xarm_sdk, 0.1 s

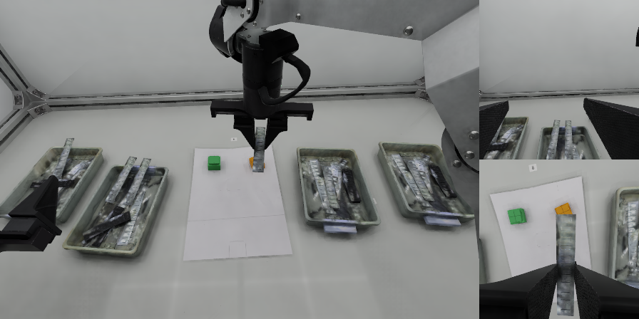R 361 -60 150, 3 -1 -100, -13 -99 1, 19. L 240 284 206, 100 -5 0, -5 -100 1, 88. Camera 35 -21 456, 69 0 -73, -3 -100 -3
right.set_servo_cartesian([360.8, -60.1, 149.8, 179.4, -1.8, -7.2])
right.set_gripper_position(184)
left.set_servo_cartesian([240.4, 284.3, 205.6, 66.7, -89.5, 110.1])
left.set_gripper_position(850)

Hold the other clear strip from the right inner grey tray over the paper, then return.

right.set_servo_cartesian([356.4, -47.5, 156.0, 179.9, -1.3, -6.8])
right.set_gripper_position(69)
left.set_servo_cartesian([240.4, 284.3, 205.9, 53.7, -89.4, 123.2])
